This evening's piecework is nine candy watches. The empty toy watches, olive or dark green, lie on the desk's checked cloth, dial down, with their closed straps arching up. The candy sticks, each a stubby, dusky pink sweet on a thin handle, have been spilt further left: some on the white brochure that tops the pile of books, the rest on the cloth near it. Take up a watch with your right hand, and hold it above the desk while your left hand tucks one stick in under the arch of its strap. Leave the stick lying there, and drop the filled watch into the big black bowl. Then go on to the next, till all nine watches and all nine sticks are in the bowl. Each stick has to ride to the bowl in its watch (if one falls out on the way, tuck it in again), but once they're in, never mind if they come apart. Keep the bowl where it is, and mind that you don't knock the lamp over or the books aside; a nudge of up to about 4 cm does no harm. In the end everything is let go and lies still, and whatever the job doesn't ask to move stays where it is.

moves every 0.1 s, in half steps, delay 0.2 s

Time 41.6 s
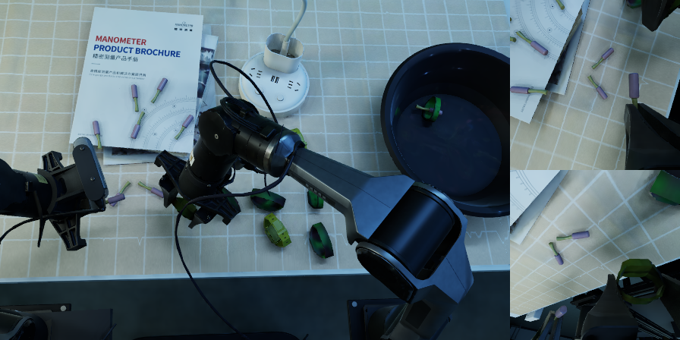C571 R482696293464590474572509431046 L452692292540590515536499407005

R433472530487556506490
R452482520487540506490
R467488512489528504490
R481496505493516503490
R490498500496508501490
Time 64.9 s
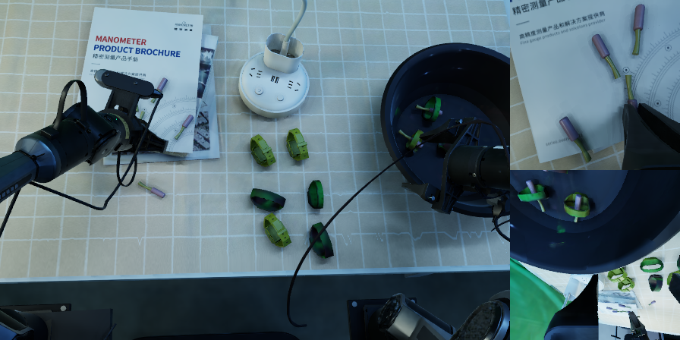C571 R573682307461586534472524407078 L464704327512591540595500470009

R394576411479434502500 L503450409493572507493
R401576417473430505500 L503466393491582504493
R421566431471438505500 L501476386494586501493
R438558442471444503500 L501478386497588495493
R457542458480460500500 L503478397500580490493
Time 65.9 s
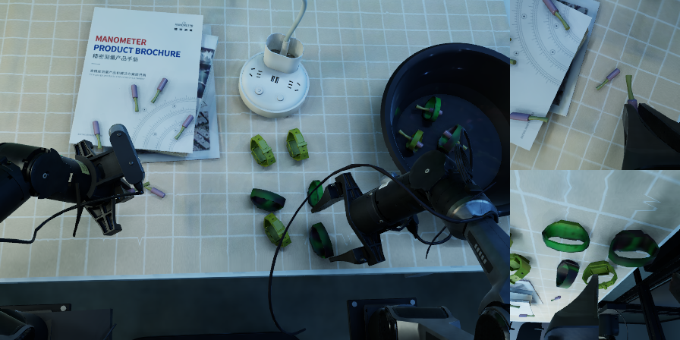C571 R544701284450585484534502406078 L462694296538592513536499407009

R501504494 L502492488
R501504494 L502492490
R501504494 L502492490
R501502496 L502494490
L502494490
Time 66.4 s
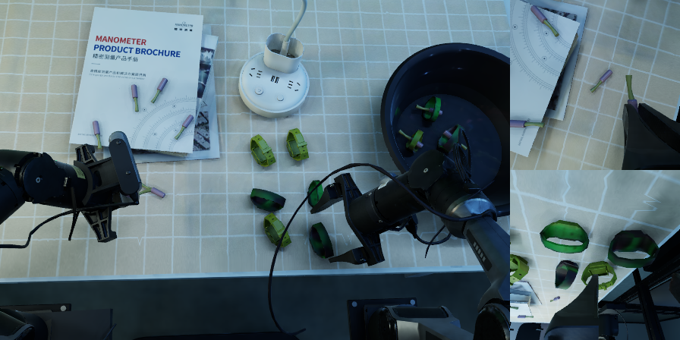C571 R544701283450585484534501406078 L463693295540591513532499405009

L501496494
hold
hold
hold
hold
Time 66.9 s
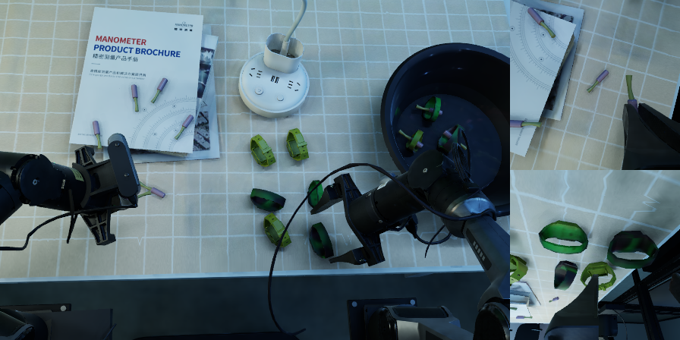C571 R544701283451585483534501406078 L463692294541591512532499405009

R499514496 L500500500501502492493
R499526494500502500500 L502502500501504484493
R499542496 L504502501508506469493
R498552502504506501500 L506500501513508460493
R497546508504506501500 L506500503517506464493
R498536510 L505496507517504473493
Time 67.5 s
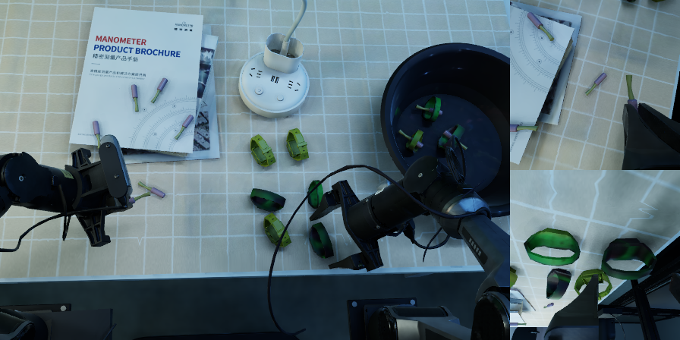C571 R545707281451585482535500406078 L463693294553584513530496405009

R498520510 L505496505511500486493
R499508508 L504498503505500493493
R497502506502502502493
R497500504502502502493
R497500504
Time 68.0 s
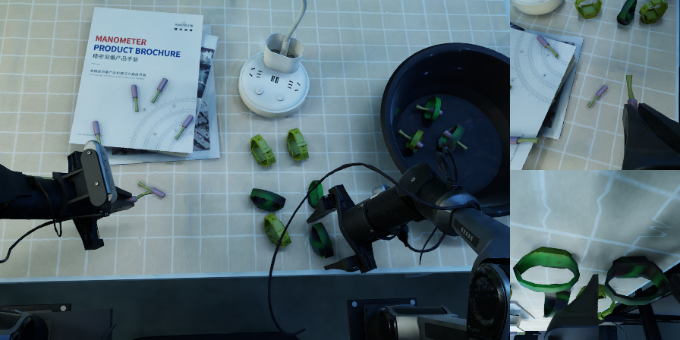C571 R545712282451586483535501406076 L464693295563576518528499404009

R497500504
R499500504
hold
R500500502500502500480
R500500502500502500480
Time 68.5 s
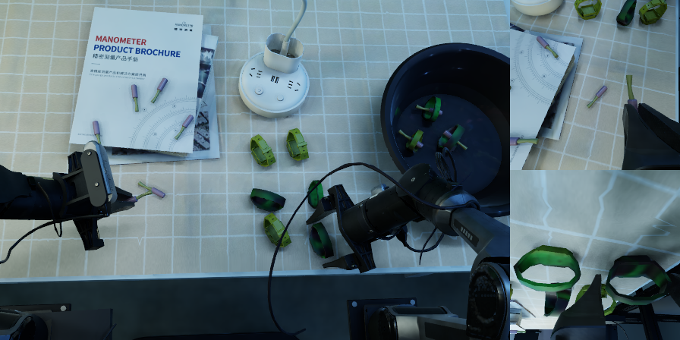C571 R544712282450585483534502406072 L464693295563575518528499404009

R502500500500500500490
R502500500500500500491
R500500500500500500492
R500500500500500500492
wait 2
R500482500
R500466500
R472434507509492498490
R446410517517482497490
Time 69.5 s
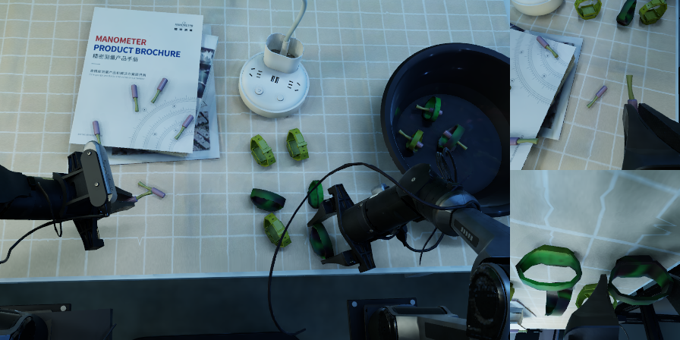C571 R544711282450585484534502406061 L464693295563575518528499404009

R408404524520476500490
R385408528518478501490
R366426532508484501490
R355440534500492500490
R351464534491500496490
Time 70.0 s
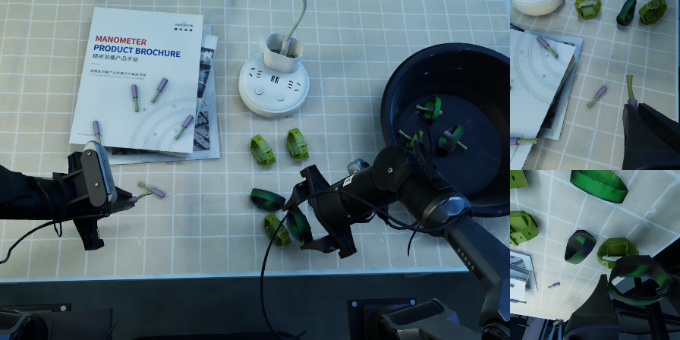C571 R526694288452587487546512412061 L464693295563575518528499404008

R349480535487506496490
R349490537489512496490
R349492537490518498490
R366492534492520501490
R384492532494520501490
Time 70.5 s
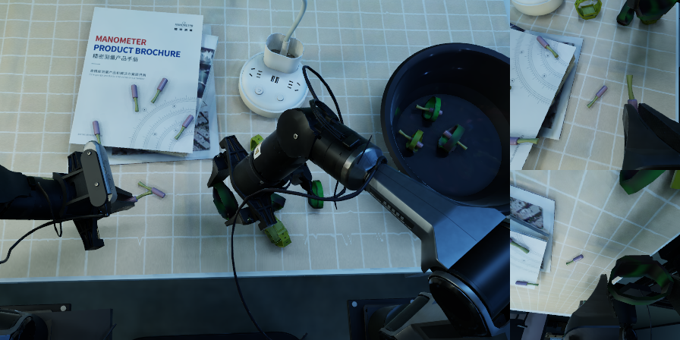C571 R495691295454587481543503410061 L464693295563575518528499404008

R416492523498514502490
R440490517500510502490
R468490510502506502490
R482490507
R489490504
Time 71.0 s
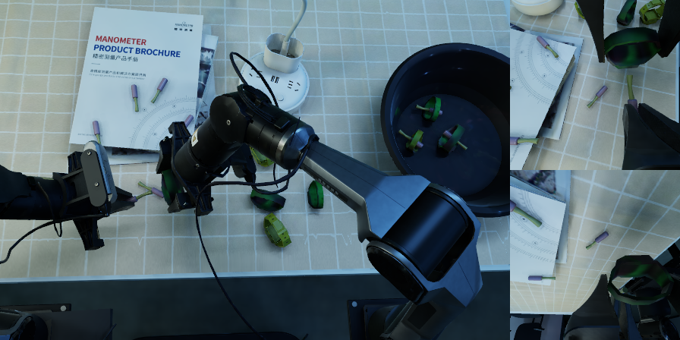C571 R479691299453586482534499406061 L464693295563575518528499404008

R491490502
R491490502
R491488502
R493490503
R495492503
R498496502
